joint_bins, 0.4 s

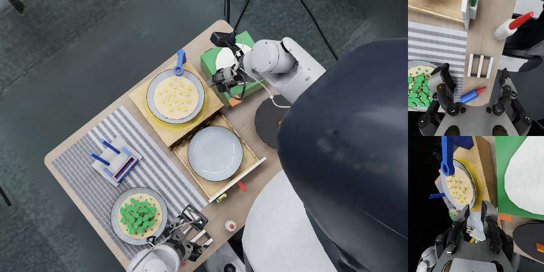R joints -78 -79 80 -104 -48 38 71, 431 -120 162, 40 43 -81, -32 -76 -56, 26. L joints 115 -33 -71 -119 76 -39 -30, 139 214 84, 1 -46 -89, -98 -17 8, 101. Camera 176 135 1134, 15 -13 -98, -65 -76 0

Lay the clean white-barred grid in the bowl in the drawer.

128 128 128 128 128 128 128 56 127 138 137 131 150 131 148 215
